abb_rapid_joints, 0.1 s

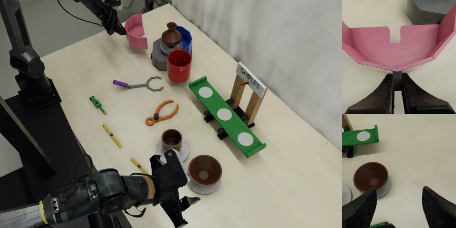R joints -5 37 -22 -4 32 7, 212 -335 216, 73 -13 -67, -18 -98 0, 55. L joints 28 103 -53 -50 32 89, 372 394 97, 48 -18 -86, -35 -94 1, 10. Camera 48 -518 870, 30 48 -82, 85 -52 1
T_ROB_R: MoveAbsJ [-4.9,36.8,-22.4,-3.9,31.9,6.8], vmax, fine, tool0;
T_ROB_R: g_MoveTo 55.4;
T_ROB_L: MoveAbsJ [28.2,103.0,-53.1,-49.8,32.4,88.9], vmax, fine, tool0;
T_ROB_L: g_MoveTo 9.8;

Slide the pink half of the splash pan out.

T_ROB_R: g_MoveTo 56.4;
T_ROB_L: MoveAbsJ [29.9,104.0,-51.6,-51.5,28.9,88.7], vmax, fine, tool0;
T_ROB_L: g_MoveTo 0.0;
